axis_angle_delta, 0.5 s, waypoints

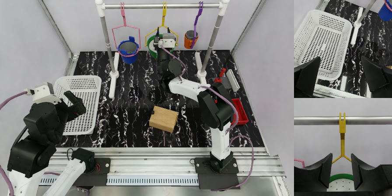R 506 -49 387, 81 0 59, 0 -100 -1, 40. L 180 321 306, 93 18 -33, 26 -94 20, 85. Camera -119 10 850, 51 2 -86, 0 -100 -2

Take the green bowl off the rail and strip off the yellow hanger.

right position: 0.1 -0.3 0.9; rotation: 0.18 -0.97 -0.15 1.6; gripper: 4.0
left position: 0.0 0.0 0.0
